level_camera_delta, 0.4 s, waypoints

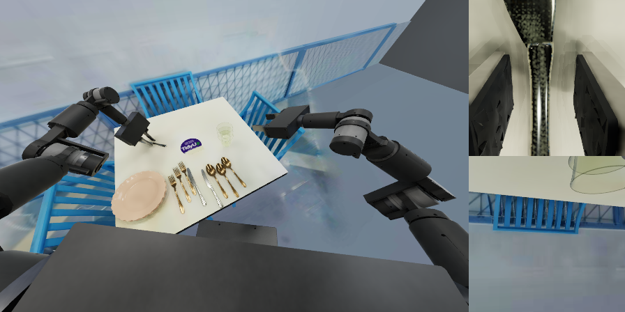R 119 378 435, -62 53 58, -68 0 -73, 86. L -496 592 511, 21 97 10, 23 -15 96, 24. Base. Head 6 54. Camera 609, 0 82 57, 100 0 0

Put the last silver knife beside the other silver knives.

R500500500500500500500 L500501500499500500476 B500500500 E500499
